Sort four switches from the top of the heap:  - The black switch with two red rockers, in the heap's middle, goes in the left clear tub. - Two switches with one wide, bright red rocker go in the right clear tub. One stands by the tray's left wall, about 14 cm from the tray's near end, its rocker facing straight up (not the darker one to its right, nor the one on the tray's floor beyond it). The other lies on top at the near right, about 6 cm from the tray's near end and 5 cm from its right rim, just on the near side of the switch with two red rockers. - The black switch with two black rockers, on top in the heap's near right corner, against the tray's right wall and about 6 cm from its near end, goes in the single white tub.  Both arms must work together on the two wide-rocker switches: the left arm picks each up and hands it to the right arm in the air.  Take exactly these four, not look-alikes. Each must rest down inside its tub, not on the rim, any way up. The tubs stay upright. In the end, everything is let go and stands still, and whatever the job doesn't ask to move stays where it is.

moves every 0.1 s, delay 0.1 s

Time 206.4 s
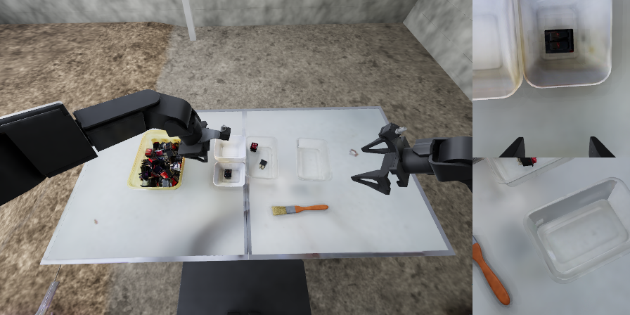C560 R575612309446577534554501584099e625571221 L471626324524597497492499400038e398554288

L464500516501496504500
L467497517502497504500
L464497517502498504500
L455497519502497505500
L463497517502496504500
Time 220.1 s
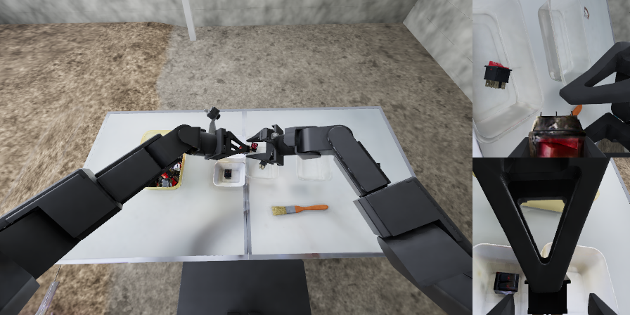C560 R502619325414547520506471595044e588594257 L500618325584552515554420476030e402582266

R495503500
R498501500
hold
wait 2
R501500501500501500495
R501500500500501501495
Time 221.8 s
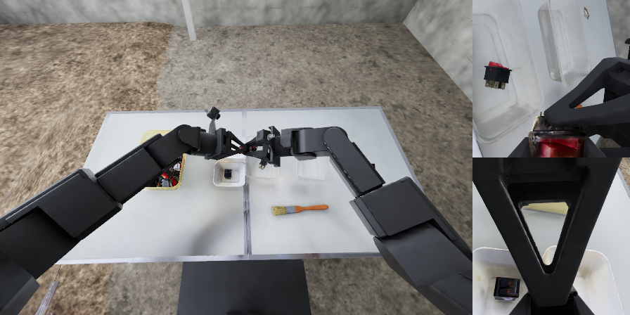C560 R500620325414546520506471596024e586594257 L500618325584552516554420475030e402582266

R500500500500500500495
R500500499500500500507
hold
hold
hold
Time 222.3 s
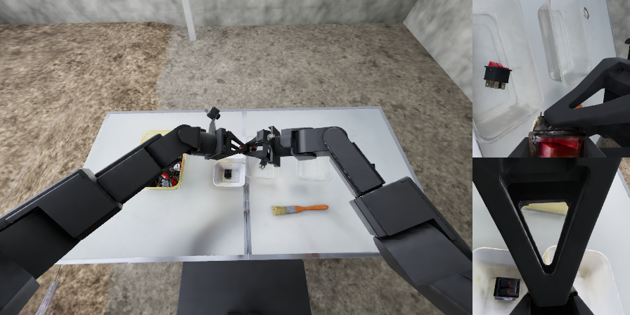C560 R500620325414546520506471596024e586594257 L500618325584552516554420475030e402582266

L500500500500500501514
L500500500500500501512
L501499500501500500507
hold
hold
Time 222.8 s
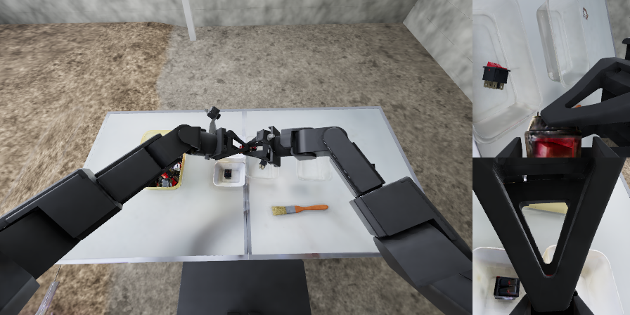C560 R500620325414546520506471596024e586594257 L500618325584552516554420475041e402581266

hold
L492496498
L485491497
R504502501499501499500 L471488496499499501500
R509503503499501497500 L462488496499498503500
R508501503 L466491495499498503500
R514503505499502497500 L468499494497497504500
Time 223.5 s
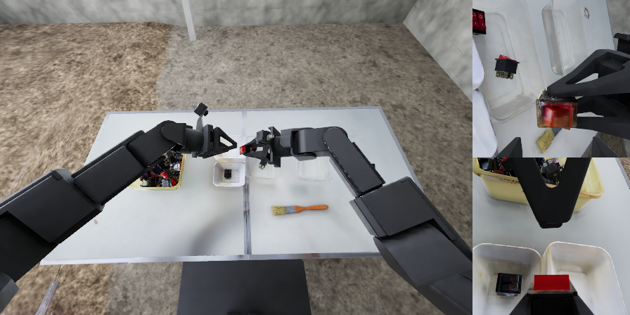C560 R501621325415548519506472596024e586594257 L491613323583553516556421476041e395577263

R521506507498503495500 L466507493495495506500
R524506509498503495500 L463510493495494507500
R527507510497503493500 L462510494495494508500
R529506512497503492500 L463509494494494508500e485492484
R529504514498504493500 L464509494495495508500e487492485
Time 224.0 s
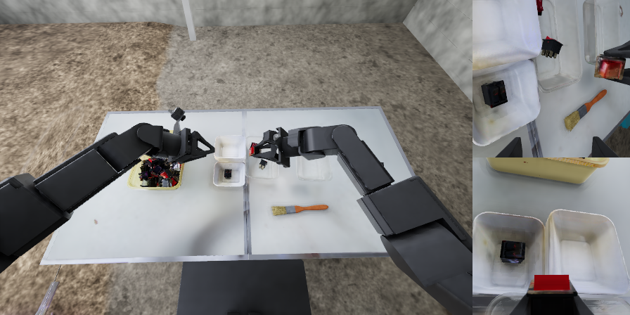C560 R509624326420557519506475597024e589593257 L474616321575564518566426488041e386571257

R529506514498504493500 L464510495495494508500
R530508512497504493500 L461511495495494509500
R529507512497504493500 L462509495496494508500
R530506513498504493500 L462510493495494508500
R530505513498503493500 L462511493494495508500
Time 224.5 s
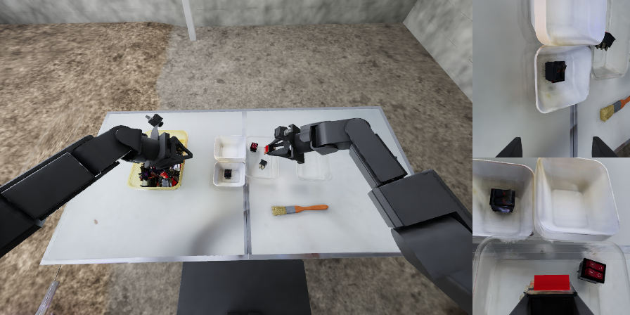C560 R521628330429567520507479597024e594590259 L457621319563575518576435501041e380566252

R529505512497503493500 L462510495494495508500
R530506512497504493500 L461511495494493508500
R530506512497504493500 L458513495494493509500e491492489
R530506511497504493500 L458514494494493509500
R534506514497505492500e514484510 L462519497495493509500
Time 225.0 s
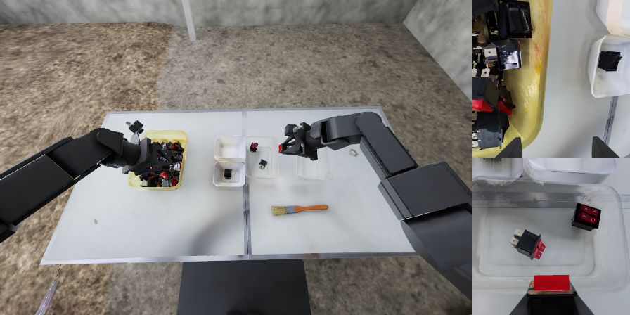C560 R535633334440578519509483598024e598585261 L440626315551585515584447514041e375561248

R537508514497505491500e515482512 L466522497495494508500
R530507510498502492500 L475518498496495506500
R528509508497503492500 L487517498497497504500
R531511509496503490500 L497518498498499503500
R525507509497503493500 L500516497
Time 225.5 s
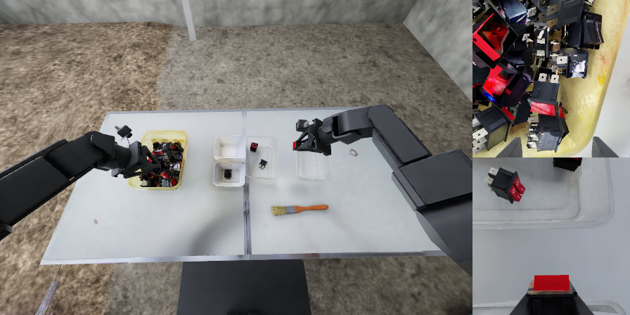C560 R547636338450585518512486598023e602581264 L431631316544589515586454521041e375561247

R527505509498503494500 L504512498
R526507507497502493500 L503510499
R527507508497503493500 L501510499
R519503507498503495500 L502508498
R516503504498502496500e507488507 L502507498
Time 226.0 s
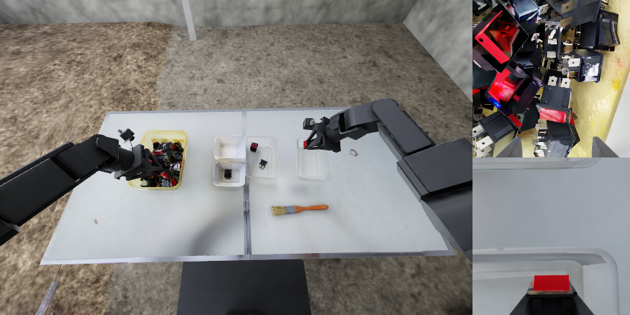C560 R557639341460590516514489598023e603577268 L432634316543589514587455522041e376562248

R514503504499501497500e507487508 L502507498
R518502505499501495500 L502508498
R516502505499502496500 L501508499
R512502504499502497500 L501507498
R510502503 L501506498
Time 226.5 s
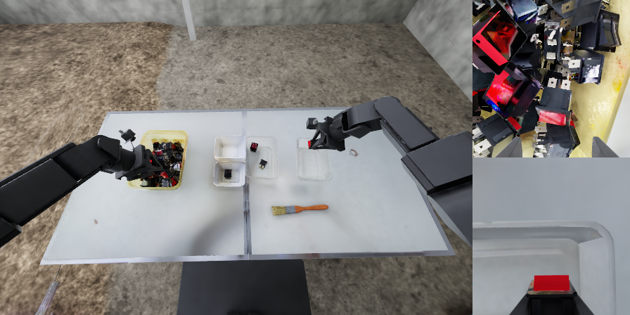C560 R562640342464592515515490598023e604574270 L432635316543589514587455522041e376563248

R510501504 L501506498
R511501504499501497500 L501506498
R512500504499501496500 L501505499
R509499504 L501503499
R506499503 L500502499
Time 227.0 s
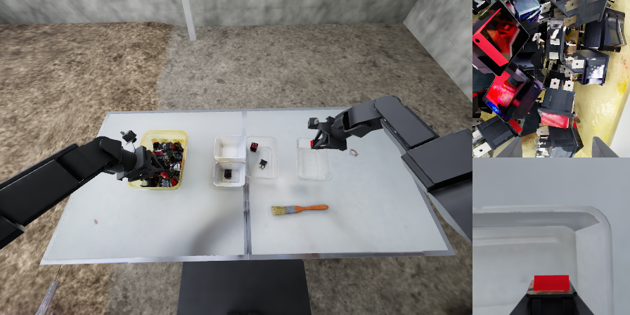C560 R564641342467593514516491598023e604573271 L432636315542590513587456522041e376563248

R506500502
R505499502
R505499502
R505499502
R505499502
R504500501
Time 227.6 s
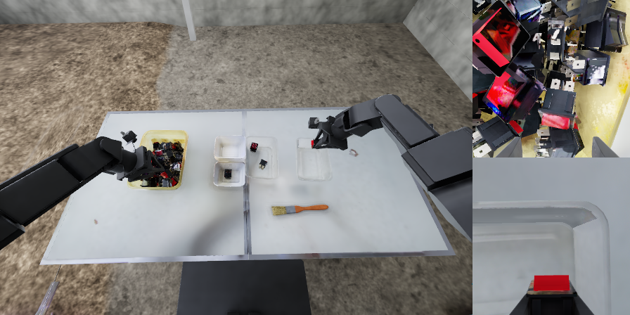C560 R565641343468593514516491598023e604573272 L432637315542590513587456523041e376563248

hold
hold
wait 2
R500508500 L502502500501500499495
R500516500 L503504499502500498495
R499521498 L503505499501500499495
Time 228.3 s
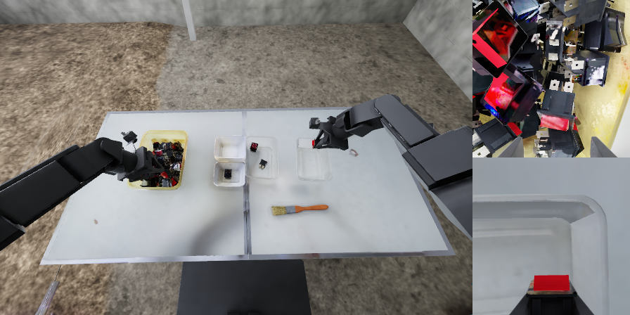C560 R567643343468594515516490598023e605572272 L433637315543589514587455521038e377564248

R497520498 L501504501
R494516499 L501501504
R491512500 L501501503
R491508500 L501500503
R493507501 L501500502
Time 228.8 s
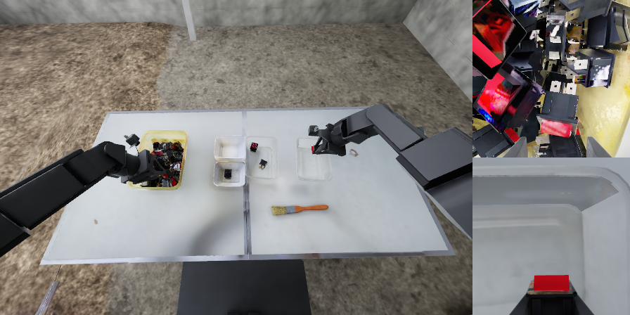C560 R568651343469594514517491598023e603572274 L434639315543589514586454522035e377565247

R493508501 L501500502
R492509500 L501500502
R491509500 L501501503
R491506500 L501500502
R492503500 L500500502
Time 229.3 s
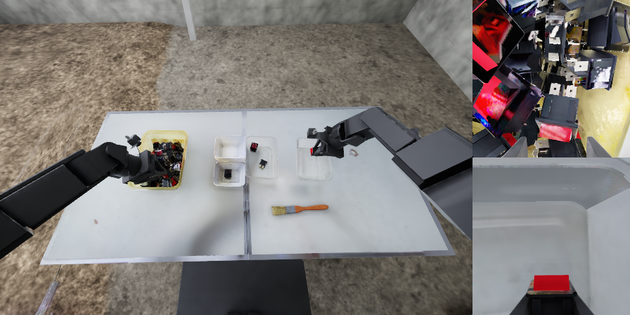C560 R569654343469594514517491598023e602572275 L434640315544589514586454522035e378566248

R492500501 L500499503
R492500501 L500499502
R492500501 L500499502
R492500501 L500498502
R493500501 L500498502
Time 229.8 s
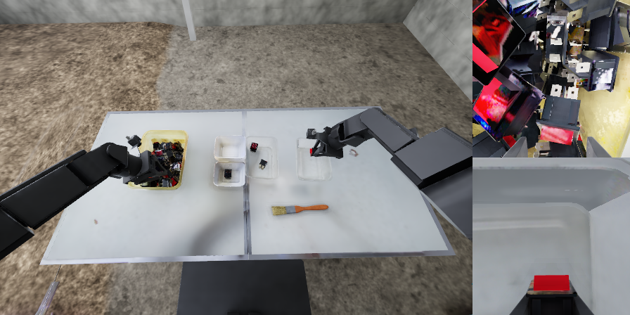C560 R568654343469594514517491598023e601572275 L435641315543589514586454522035e378566248

R496500501 L500498502
hold
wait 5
L502501502
L503504503502500500500
L504506502
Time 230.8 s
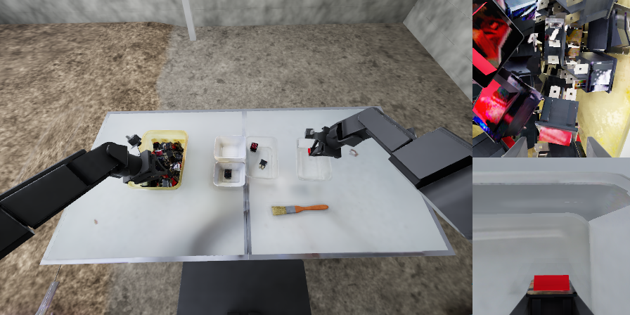C560 R567654343468594514516491598023e601572275 L435641316543589515586454521035e378566248

L503507499
L501507498
L501507498
L501506498
L501505498
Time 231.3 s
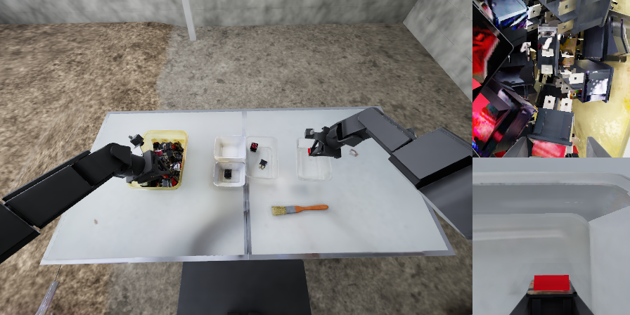C560 R567654343468594514516491598023e601572276 L436642316544588516586454520035e379567248

L500504498
L500504498
L500504498
L500504498
L500503498
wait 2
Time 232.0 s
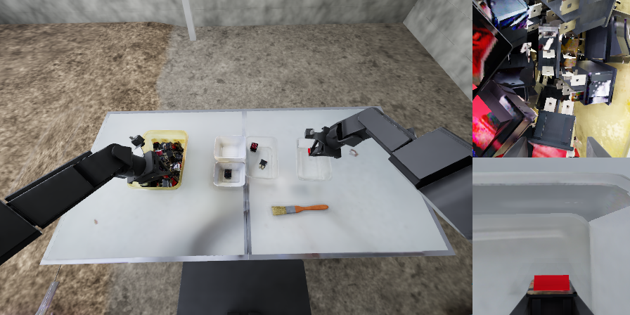C560 R567654343468594514516491598023e601572276 L436643316543589516586454521035e379568249

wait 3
R500500500500500500522 L500501499500500500495
R500500500500500500522 L500501499500500500495
R500500500500500500514 L500500499499500500494
L500500499499500500494
L500500500500500500494
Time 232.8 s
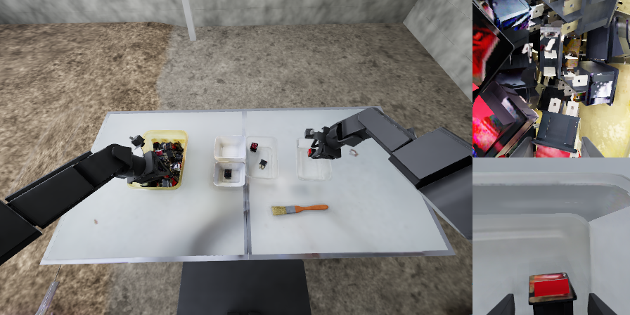C560 R567654343468594514516491598044e601572276 L436643316543589516586454521026e379568249

L500500501500500500494
L500500500500500500495
L500500500500500500495
L501499500500500500507
hold
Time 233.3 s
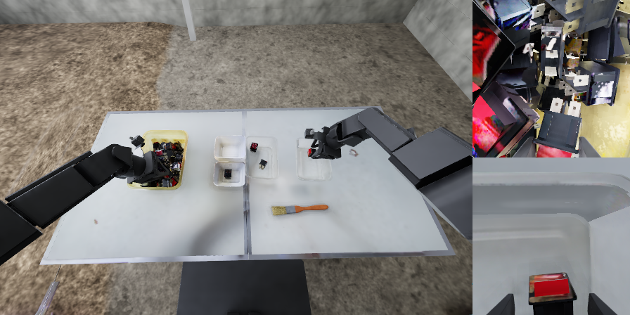C560 R567654343468594514516491598044e601572276 L436643316543589516586454521025e380568249

hold
hold
R501496500 L501493499
R501492499 L502487497
R501485500 L503481497
R500480500 L501478497
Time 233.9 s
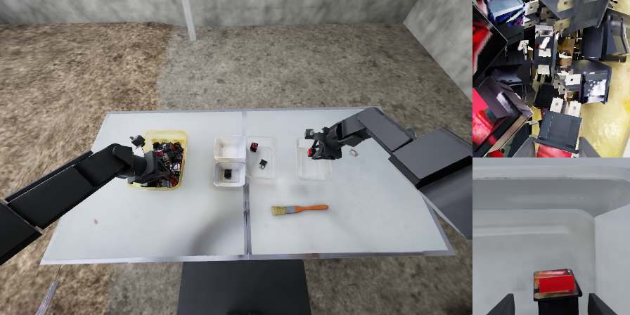C560 R567654342469594512516492598044e601572275 L437642316543589516586454521025e379567249

R504474500 L497471499
R507471498 L497464503
R506470497 L505461509507505499500
R504470495 L513459514512509498500
R498471492502500504500 L515470512514511499500
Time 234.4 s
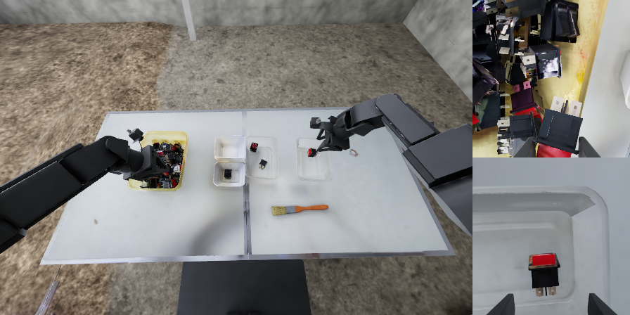C560 R567641343469594513516492598044e605572272 L441631314545588516587453516025e377564248

R494472490504500507500 L514481511516512499500
R490482486504499508500e515501481 L514490506514512499500
R486487485504499509500e513501482 L514496503513513500500
R486492483503498507500 L516496502513513499500e503505499
R482495481503498509500 L515497503513512499500e504506499
